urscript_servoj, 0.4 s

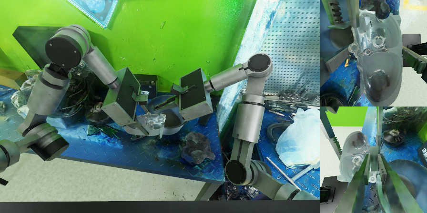R joints 149 -114 -72 -81 29 121 -58, 498 4 211, 8 81 -58, 100 -10 0, 13. L joints -145 -101 134 -100 -56 114 11, 467 41 177, -2 -43 -90, -100 3 0, 80. Torso joints 650. Base. Head 0 46. Camera 142 -2 583, 70 0 -71, -1 -100 0
servoj([2.6037, -1.9869, -1.2585, -1.4149, 0.5106, 2.1078, -1.0050]) # right
rq_move(219) # right
servoj([-2.5308, -1.7576, 2.3405, -1.7521, -0.9773, 1.9951, 0.1906]) # left
rq_move(34) # left
set_torso([0.650])
set_base([0.000, 0.000, 0.0000])
set_head([0.0001, 0.7985])

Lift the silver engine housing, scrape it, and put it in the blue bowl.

servoj([2.6012, -1.9674, -1.2417, -1.4464, 0.5256, 2.1512, -1.0044]) # right
rq_move(255) # right
rq_move(145) # left
set_base([0.000, 0.000, -0.0006])
set_head([-0.0001, 0.7970])
